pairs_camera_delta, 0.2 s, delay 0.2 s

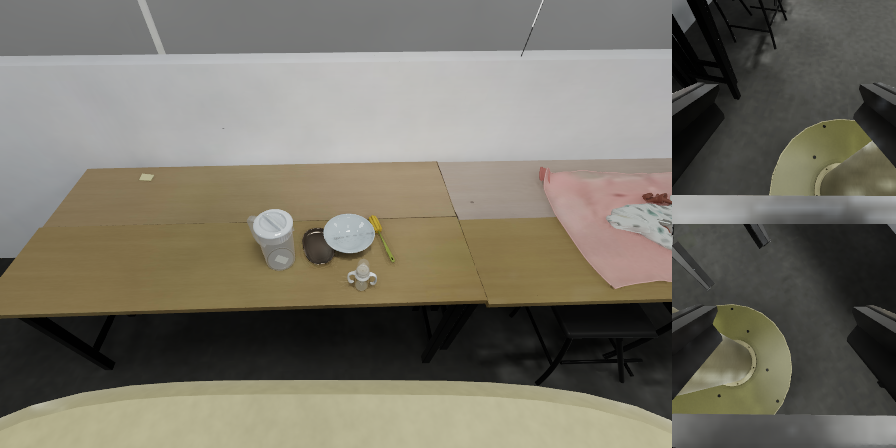R 103 458 714, -51 33 79, 48 -65 59, 77. L -18 524 784, 79 24 57, 24 72 -65, 78. Base. Camera 1032, 0 -66 -75

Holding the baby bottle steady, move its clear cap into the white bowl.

R: position x=+0 y=+0 z=+0 grip=-1 | L: position x=+0 y=+0 z=+0 rotation rx=-0.1 ry=+0.0 rz=+0.0 | base forward=+21 left=+0 turn_left=-0.2
